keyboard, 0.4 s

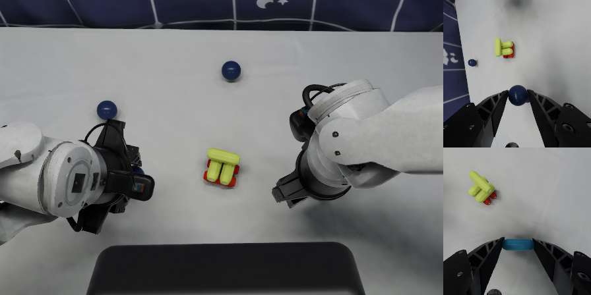R 136 788 345, -8 98 19, 88 -2 47, 51. L -126 765 355, 26 89 37, -22 43 -87, 34. Camera 867, 1 88 47, 100 -1 0

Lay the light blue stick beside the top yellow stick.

R> a62 r13 w64 i7 e17 j2 x41 L> x34
